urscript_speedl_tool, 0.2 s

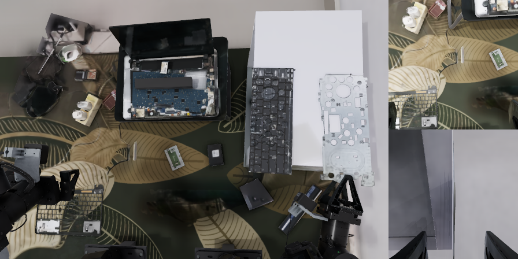R 262 707 -20, 23 -1 97, -2 -100 0, 50. L -420 646 -3, 1 90 43, 100 1 -3, 98. Camera 1091, -12 98 15, 99 12 0

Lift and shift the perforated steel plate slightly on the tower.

speedl(in_tool([0.002, -0.001, 0.002, 0.00, 0.00, 0.00]), a=5) # right
rq_move(125) # right
speedl(in_tool([0.000, 0.000, 0.000, 0.00, 0.00, 0.00]), a=5) # left
rq_move(0) # left
